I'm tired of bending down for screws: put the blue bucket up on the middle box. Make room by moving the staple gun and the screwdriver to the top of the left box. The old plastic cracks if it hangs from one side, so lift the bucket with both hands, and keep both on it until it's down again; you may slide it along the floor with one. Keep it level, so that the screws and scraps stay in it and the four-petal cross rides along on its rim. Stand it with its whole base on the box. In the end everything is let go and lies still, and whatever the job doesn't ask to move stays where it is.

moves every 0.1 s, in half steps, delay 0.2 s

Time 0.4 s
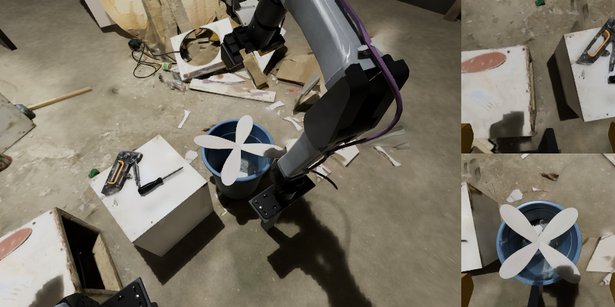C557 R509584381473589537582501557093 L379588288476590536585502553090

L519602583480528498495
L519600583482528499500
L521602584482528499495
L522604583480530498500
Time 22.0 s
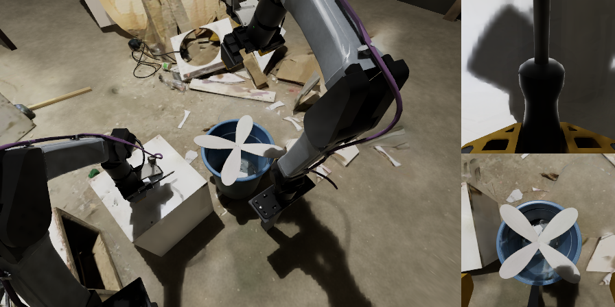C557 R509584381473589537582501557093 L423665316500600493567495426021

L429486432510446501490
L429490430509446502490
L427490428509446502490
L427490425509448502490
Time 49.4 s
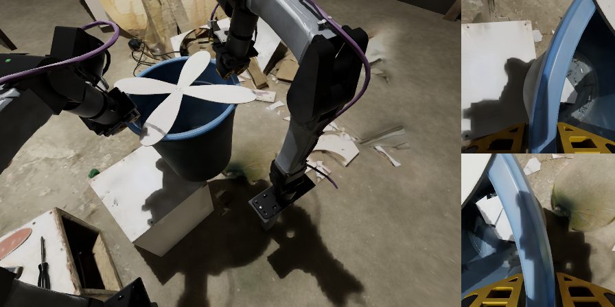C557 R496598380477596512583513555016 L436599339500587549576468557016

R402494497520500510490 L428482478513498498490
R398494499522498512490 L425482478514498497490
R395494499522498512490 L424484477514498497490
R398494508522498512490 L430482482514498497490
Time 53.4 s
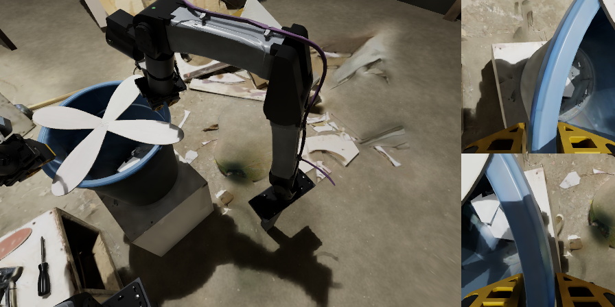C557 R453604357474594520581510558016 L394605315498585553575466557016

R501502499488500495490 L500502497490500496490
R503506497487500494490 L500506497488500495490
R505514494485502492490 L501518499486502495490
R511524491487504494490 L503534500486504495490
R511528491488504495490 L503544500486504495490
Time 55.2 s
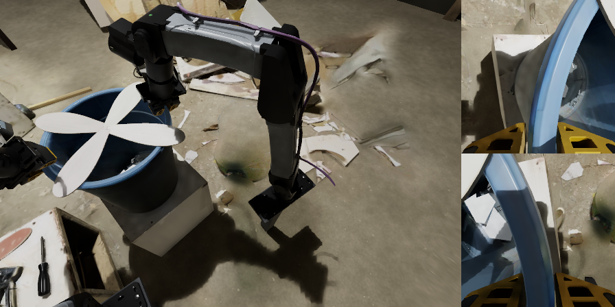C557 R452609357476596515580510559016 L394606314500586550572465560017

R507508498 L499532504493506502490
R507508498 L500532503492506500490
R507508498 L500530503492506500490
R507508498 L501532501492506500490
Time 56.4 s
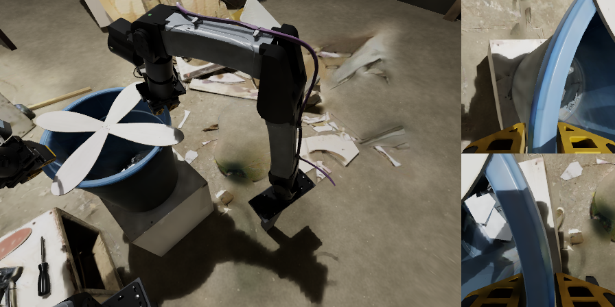C557 R452609357477596515581510558016 L393607315501585553572462558017

R486506495501500493490 L490528488494500497490
R486508495502500491490 L485532487494500497490
R484508494502500491490 L485532487493500496490
R487510494503500494490 L490532488491502498490
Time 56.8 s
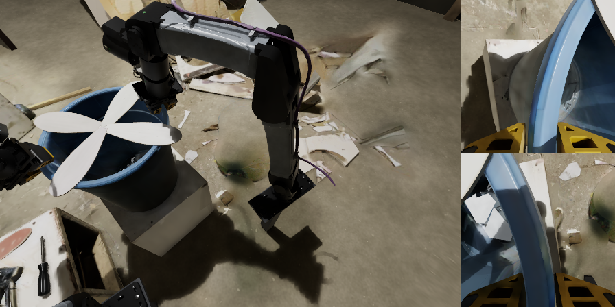C557 R451608357478596516580508559016 L392607314504583556570458558017

R491514495 L491532486489502501490
R490514496 L491532486489500501490
R491514495 L492532488489500501490
R490514496 L492532488489500501490
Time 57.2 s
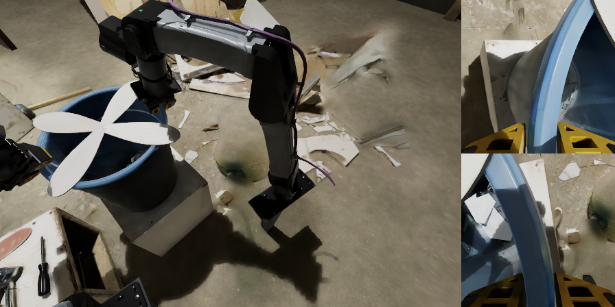C557 R450607357479596516581507559016 L392607314505582557569456557017

R490514496 L492530488489502501490
R491514498 L492530488490500502490
R491514498 L494530489489500503490
R491514498 L494530489487502502490
R491514498 L492530488487500502490
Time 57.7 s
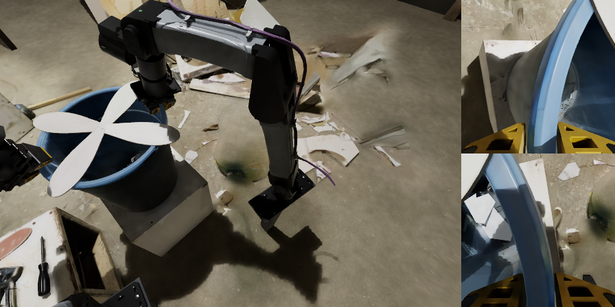C557 R450607357480597516581507559016 L392607314506582557569456557017

R491514498 L491530486487500502490
R496508499500500497490 L495518493493500502490
R500502500500500500490 L501504499500500500490
R500502500500500500533 L503504500500500500532
R499502499500500500533 L500506497500500500532
R498504496497500500526 L497508494496498502525
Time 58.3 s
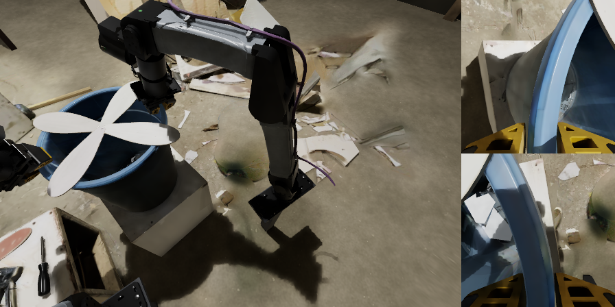C557 R450607357480596517581507559019 L392607315506581559569454556020

R504506493 L491512483489492503500
R507506490494500497500 L488516478485490505500
R508506488493500496500 L485518475482488505500
R509496487494500497500 L483508471483488506500
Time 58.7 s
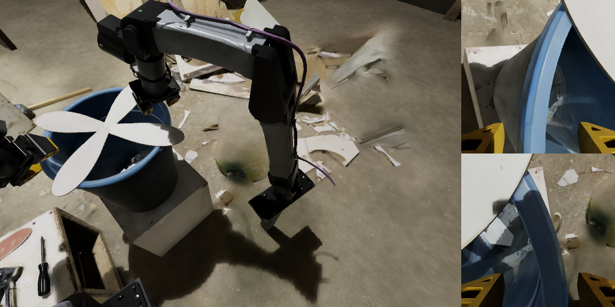C557 R449607358478596519581507559048 L394605317511576563571449549048

R511482485494500497500 L484496467483488506500
R515448484494500500500 L482462457488488508500
R518414481496500504500 L481426453493490510500
R546404485498500509511 L467414426501490514512
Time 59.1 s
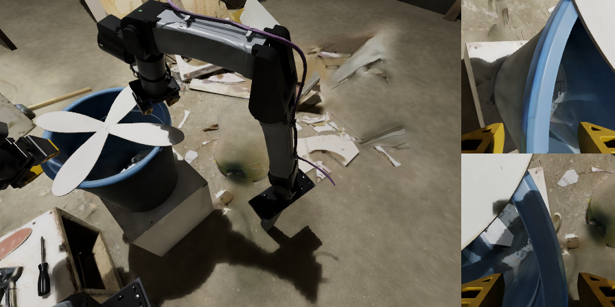C557 R449606358478596519581507559048 L394606316512578561570450550048

R580418489499500507511 L463422401505492515512
R613448495497500506523 L466450383506494511523
R630454503501500511518 L471466384508500510518
R610462501501498514527 L483480412505506507526
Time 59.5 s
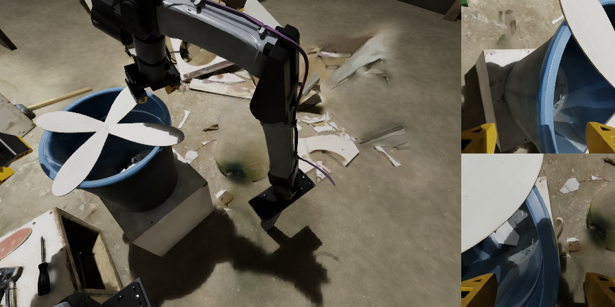C557 R452595359473594521580509559062 L388594307504576565570451552063

R572468495501496514518 L497492435502508504518
R527476492499492513509 L511498464499510501509
R504488493498494509500 L517498478497508500500
R500488494498496509500 L515498484
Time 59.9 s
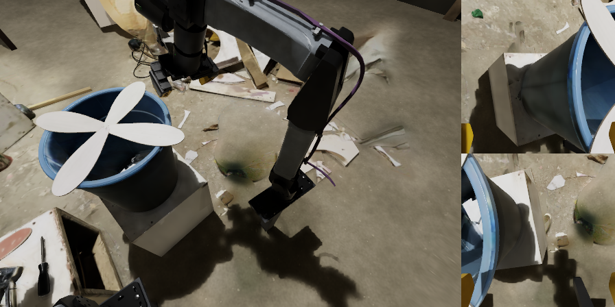C557 R470591360472593523581510558092 L382591294501572569571451551093

R500488494498498509500 L512498484
R500488494498498509500 L509498484
R500488494498498509500 L506498484494496500500
R501488496499498507500 L505496486496496502500
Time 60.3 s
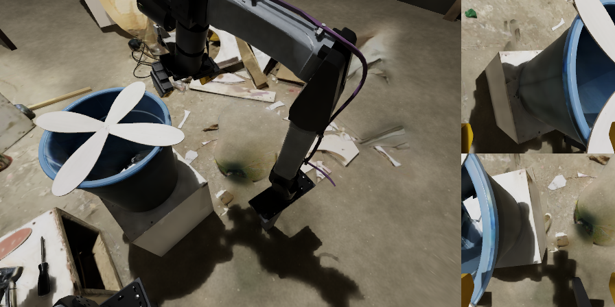C557 R470591360471593523580510559092 L383591294504572570573450547093

R503488494499500507500 L502496489
R504488496 L498498493
R503492497 L496502496
L494502497
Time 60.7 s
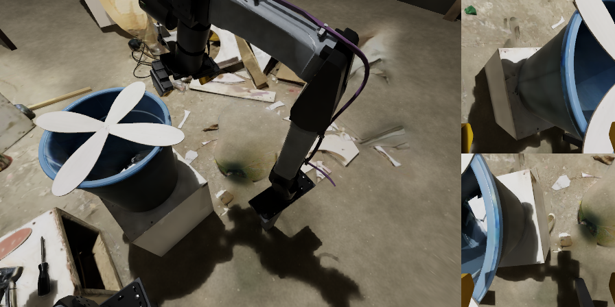C557 R470590360468592521579513560092 L385590293504572569572450548093

L493502499
L494500500
L496500502
hold
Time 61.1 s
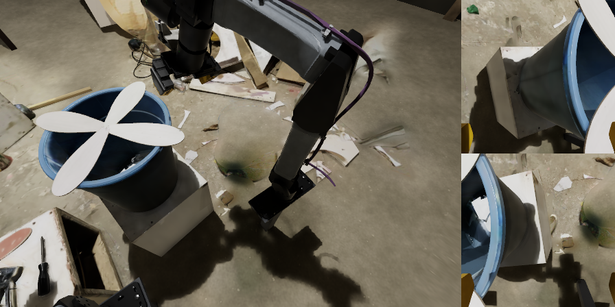C557 R470589359467592521579514560092 L384591292503573568572451549093

hold
hold
hold
hold
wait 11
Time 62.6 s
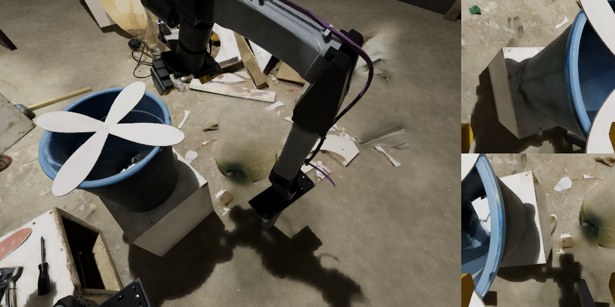C557 R470589359467592522579514560092 L384591292502573568572452550093

hold
hold
hold
hold
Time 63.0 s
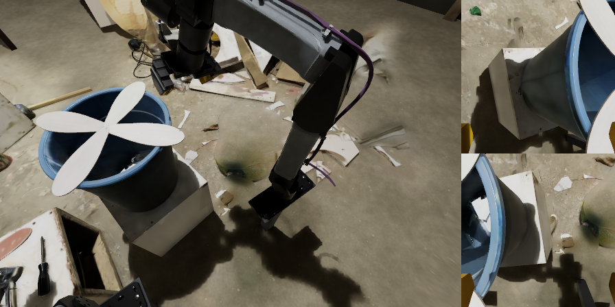C557 R470589359467592522579514560092 L384590292502573568572452550093

done
